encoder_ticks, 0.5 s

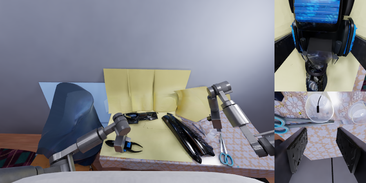R joints 151 -67 -123 -57 14 120 -67, 516 -550 118, -17 -44 -88, 93 -36 1, 40. L joints -112 -101 149 -80 -14 100 36, 435 103 21, 0 0 -100, -99 13 0, 75. Torso joints 314. Base. Camera 57 0 841, 76 1 -65, 0 -100 -1
3764,1289,651,1401,2211,3408,1281,40,772,900,3747,1140,1892,3187,2457,75,314,0,0,2048

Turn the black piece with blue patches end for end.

3764,1289,651,1401,2211,3408,1281,40,772,900,3747,1140,1892,3188,2457,65,314,0,0,2048
